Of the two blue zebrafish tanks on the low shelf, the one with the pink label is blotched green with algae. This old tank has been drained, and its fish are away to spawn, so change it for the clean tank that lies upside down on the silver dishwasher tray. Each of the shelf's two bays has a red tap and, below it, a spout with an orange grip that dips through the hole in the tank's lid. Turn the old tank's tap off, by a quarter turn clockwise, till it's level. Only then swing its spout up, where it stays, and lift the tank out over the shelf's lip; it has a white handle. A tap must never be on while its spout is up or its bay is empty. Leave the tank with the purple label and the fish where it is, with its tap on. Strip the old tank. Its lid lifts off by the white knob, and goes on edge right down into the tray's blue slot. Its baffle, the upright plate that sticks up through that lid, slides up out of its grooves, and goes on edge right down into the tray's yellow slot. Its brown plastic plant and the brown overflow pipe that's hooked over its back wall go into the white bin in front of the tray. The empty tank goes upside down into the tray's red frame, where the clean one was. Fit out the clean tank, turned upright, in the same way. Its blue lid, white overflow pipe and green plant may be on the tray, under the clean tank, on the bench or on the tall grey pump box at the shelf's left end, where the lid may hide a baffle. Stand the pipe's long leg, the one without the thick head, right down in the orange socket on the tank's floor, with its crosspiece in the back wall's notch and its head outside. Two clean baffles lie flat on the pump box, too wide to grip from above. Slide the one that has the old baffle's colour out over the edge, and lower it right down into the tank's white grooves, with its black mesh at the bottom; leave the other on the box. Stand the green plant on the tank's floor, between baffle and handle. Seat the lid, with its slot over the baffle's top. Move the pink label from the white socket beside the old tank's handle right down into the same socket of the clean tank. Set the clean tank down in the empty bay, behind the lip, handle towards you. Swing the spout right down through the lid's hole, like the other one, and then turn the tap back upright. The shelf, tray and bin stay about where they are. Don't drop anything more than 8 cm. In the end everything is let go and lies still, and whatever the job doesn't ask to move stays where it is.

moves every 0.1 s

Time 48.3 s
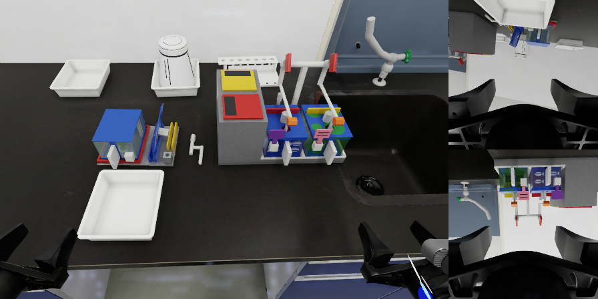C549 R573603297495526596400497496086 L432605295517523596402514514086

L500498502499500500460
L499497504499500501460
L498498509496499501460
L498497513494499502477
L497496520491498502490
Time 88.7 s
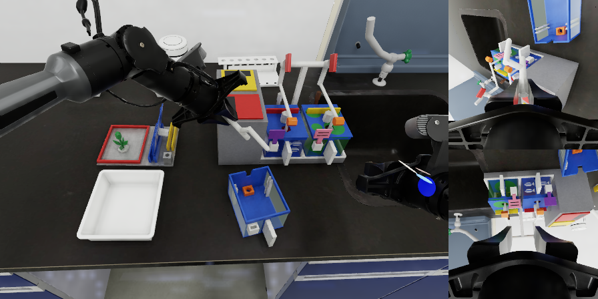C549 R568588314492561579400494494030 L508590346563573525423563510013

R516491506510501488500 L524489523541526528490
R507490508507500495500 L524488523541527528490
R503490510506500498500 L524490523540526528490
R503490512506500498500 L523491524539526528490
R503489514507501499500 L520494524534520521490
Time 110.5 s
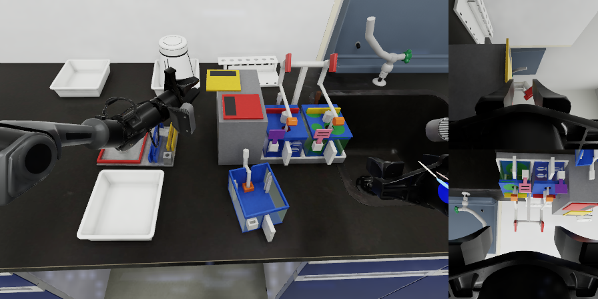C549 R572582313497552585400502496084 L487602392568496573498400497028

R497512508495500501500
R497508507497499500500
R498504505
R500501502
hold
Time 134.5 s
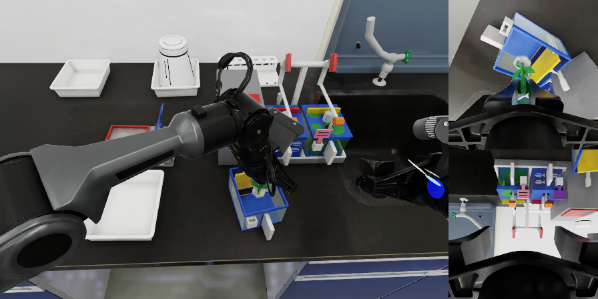C549 R571585315496555583400501494084 L524617329527593524432501573016

L505509506503500500490
L501498508503499498490
L500495507503499499490
L500495507
L499495507
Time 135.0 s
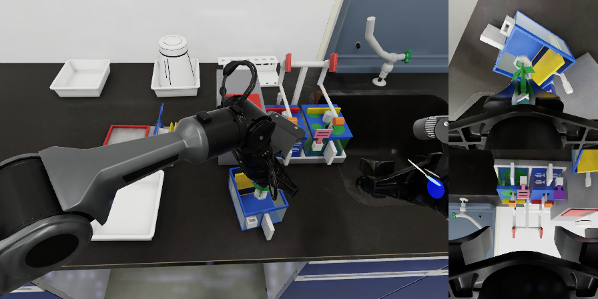C549 R571585315496555583400501494084 L525619329528593524431501573016

L499495507
L499495507
L499495507
L500496506
L500496505
L501496504
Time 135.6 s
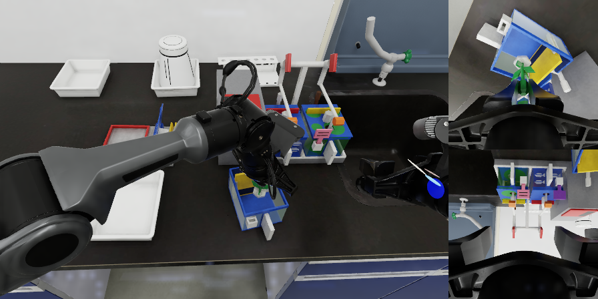C549 R571585315496555583400501494084 L525619330527593526431500573016

L501497502
L501497501
L501498501
hold
hold
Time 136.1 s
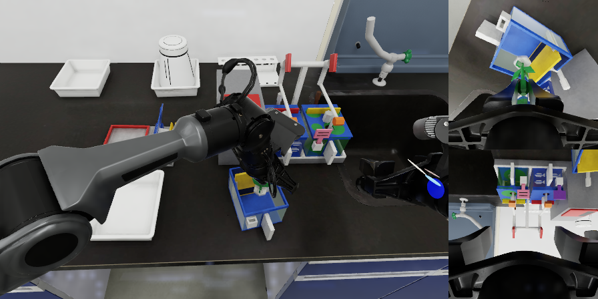C549 R571585315496555583400501494084 L525618331528592527431500573016

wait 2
L500505500
L500509501
L500515501
L498522501
L497526500
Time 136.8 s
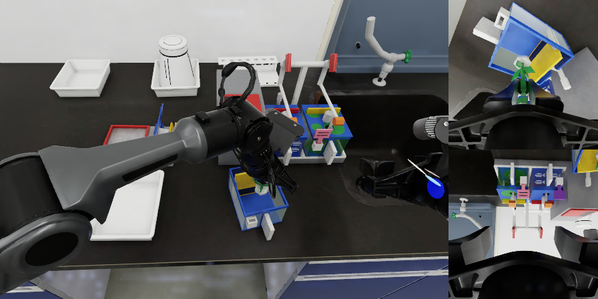C549 R571585315496555583400501494084 L526619332530591528431500573016

L497527499
L498527498
L498527498
L498527498
L498527498
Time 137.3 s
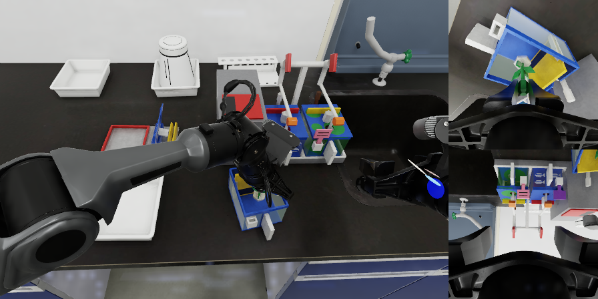C549 R571585315496555583400501494084 L525627332529591528431500573015

L498528498
L498528498
L497528497
L497527497
L497525497
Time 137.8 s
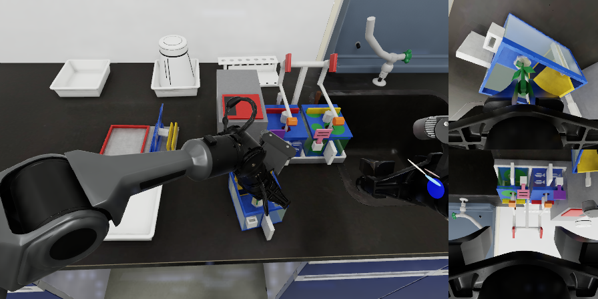C549 R571585315496555583400501494084 L525634332529591528431500573015

L497522497
L497519497
L497516497
L497515497
L497515497
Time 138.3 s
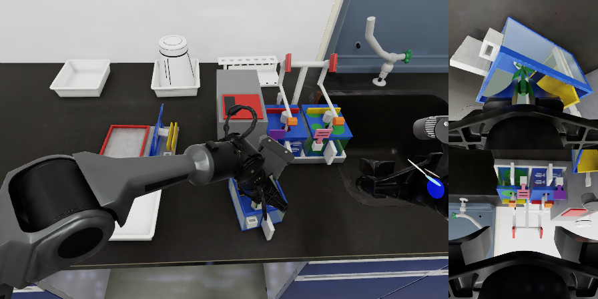C549 R571585315496555583400501494084 L526638332530591528431500573015

L497510496
L498505495498501501490
L498504496
L498505496
L498505496
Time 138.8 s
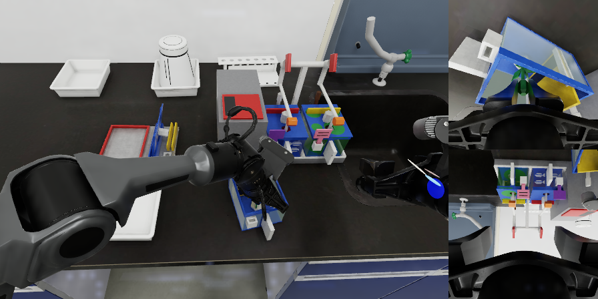C549 R571585315496555583400501494084 L526638332530591528432500573015

L498505496
L498505496
L498505496
L498504496
L498504496
L498504497
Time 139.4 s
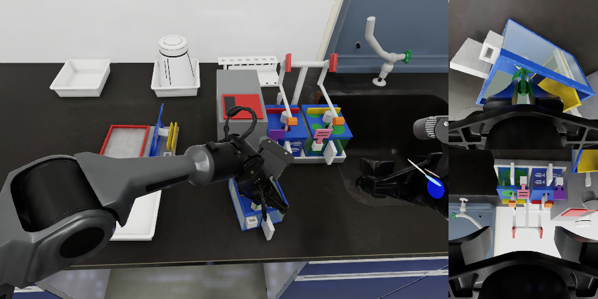C549 R571585315496555583400501494084 L525638331529592527432500573015

L498503498
L499502498
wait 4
L500501500500500500517
L500501500500500500517
L500501500500500500513
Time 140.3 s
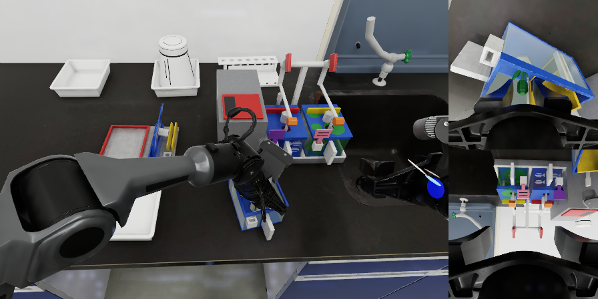C549 R571585315496555583400501494084 L525639331529592526432500573031

hold
L497496496
L495491492499500501500
L492478490
L490466489501500501500
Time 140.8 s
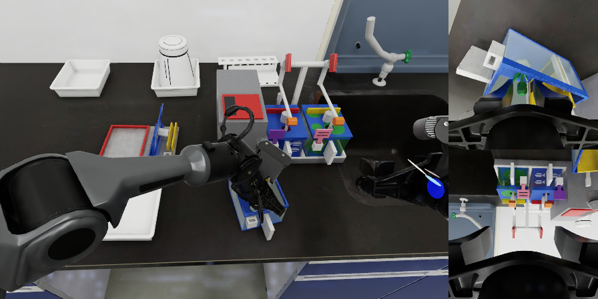C549 R571585315496555583400501494084 L523636329528593526432500573031

L475459500503495503500
L460458511504489506500
L442467526505482508500
L429476538506478510500
L423486545506475510500
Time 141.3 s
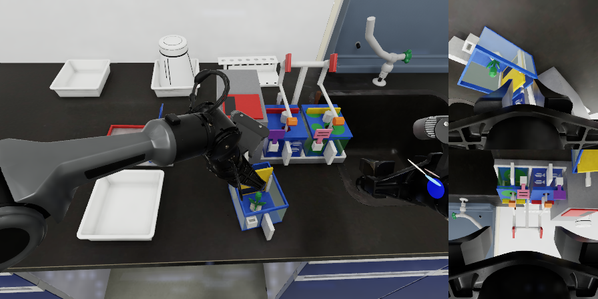C549 R571585315496555583400501494084 L505621336516592535420491559031

L422491547506475510500
L423495548507475509500
L425496549507475509500
L426498551509475507500
L428498552510476505500
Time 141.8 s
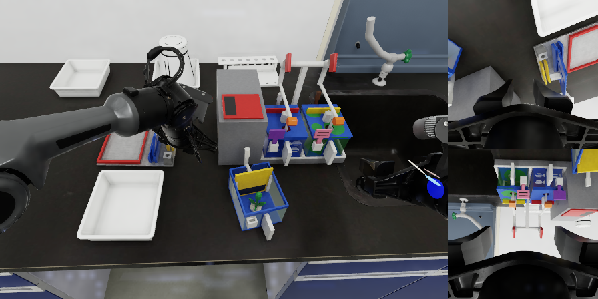C549 R571585315496555583400501494084 L476620356494589544406480527031

L435502549510478504500
L443505545509480502500
L460505533507486501500
L473504525506490500500
L487499514504495501500
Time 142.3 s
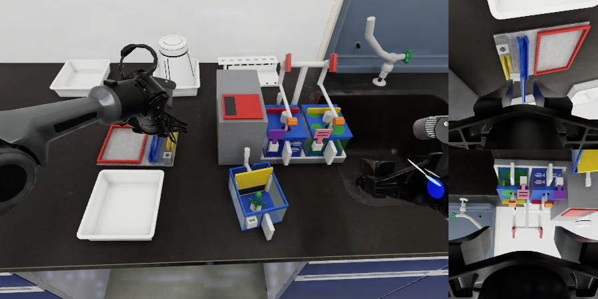C549 R571585315496555583400501494084 L459623368484586548402480503031

L496494507503498501500
L498493505503499501500
L497494505503500502500
L498494505503500502500
L498494504502500502500
